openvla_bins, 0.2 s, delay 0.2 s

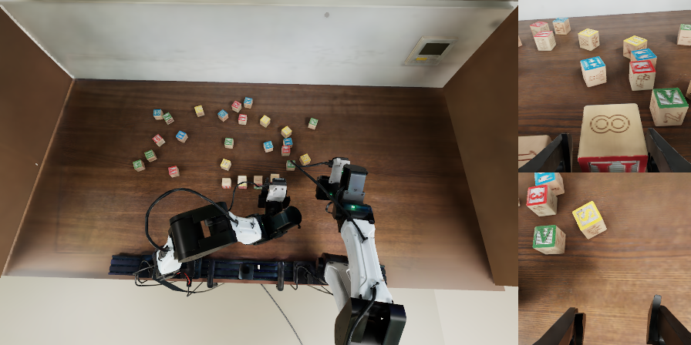R 217 25 862, -12 -32 94, 99 7 15, 43. L 51 30 910, 1 -81 58, 100 3 2, 44. Camera 933, 0 -36 -93

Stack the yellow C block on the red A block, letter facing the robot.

128 128 128 128 128 128 111 128 123 115 129 132 126 111
